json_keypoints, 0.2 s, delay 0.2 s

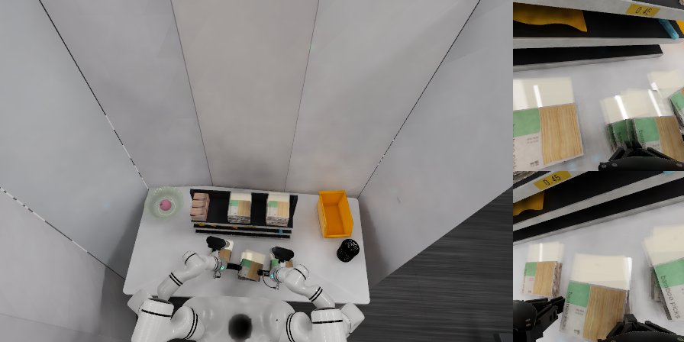R 257 -62 61, 23 37 -90, -4 -92 -38, 0. L 285 48 64, 22 -46 -86, -33 -86 38, 0. Camera -99 -35 1416, 56 2 -83, 5 -100 1
{"right": {"points": [228.8, -106.2, 169.1, 257.3, -53.1, 64.8, 256.4, -71.6, 57.1]}, "left": {"points": [258.6, 103.6, 167.7, 281.4, 39.6, 68.3, 287.9, 56.9, 60.7]}}

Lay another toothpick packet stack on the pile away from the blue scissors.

{"right": {"points": [242.8, -98.4, 213.9, 268.1, -41.1, 111.0, 268.8, -59.4, 103.0]}, "left": {"points": [254.9, 100.7, 209.3, 281.5, 36.3, 111.1, 287.2, 53.8, 103.2]}}
